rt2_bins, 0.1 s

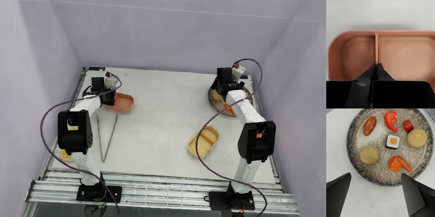R 520 -296 168, 68 -44 -59, -55 -84 -1, 82. L 487 324 63, 66 -15 -73, -22 -98 1, 2. Camera -123 32 950, 54 0 -84, 5 -100 3

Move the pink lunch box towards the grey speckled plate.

0 128 128 128 128 128 128 0 128 128 128 128 128 128 255
